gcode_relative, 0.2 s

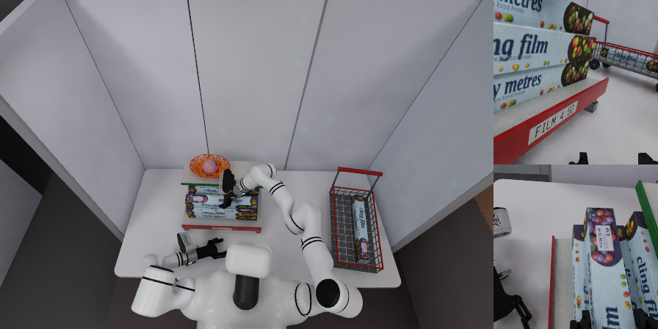R 436 118 205, 8 50 -86, 99 2 11, 51. L 286 103 37, 43 -84 -33, -84 -50 19, 62. Camera -151 11 1329, 57 1 -82, 5 -100 3

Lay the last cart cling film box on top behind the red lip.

T1 G91 G1 X-0.7 Y-0.8 Z13.3 A0.0 B0.0 C0.0 S52.0
